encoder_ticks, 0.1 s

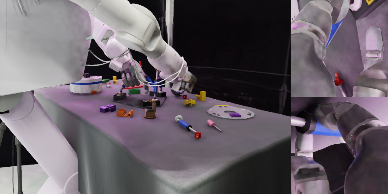R joints 68 -3 3 27 -87 -7 -6, 633 -10 10, 16 41 -90, -97 23 -6, 13, tips -45 -87 192, -45 -107 193, -27 -78 95, -8 -80 90, 11 -87 79. L joints 101 -16 -40 99 7 -47 -27, 398 -59 63, -7 -72 -69, 47 59 -66, 29, tips -50 76 193, -49 114 193, -30 81 94, -8 84 90, 10 90 79. Camera -225 -891 267, 58 78 -22, 80 -60 0
2823,2013,2083,2350,1059,1963,1976,13,-45,-87,192,-45,-107,193,-27,-78,95,-8,-80,90,11,-87,79,3203,1869,1593,3170,2122,1515,1736,29,-50,76,193,-49,114,193,-30,81,94,-8,84,90,10,90,79

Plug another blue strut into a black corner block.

2823,2013,2083,2350,1059,1963,1977,0,-46,-86,192,-45,-107,193,-27,-78,95,-8,-80,90,11,-87,79,3203,1869,1593,3170,2122,1515,1736,32,-50,76,193,-49,114,193,-30,81,94,-8,84,90,10,90,79
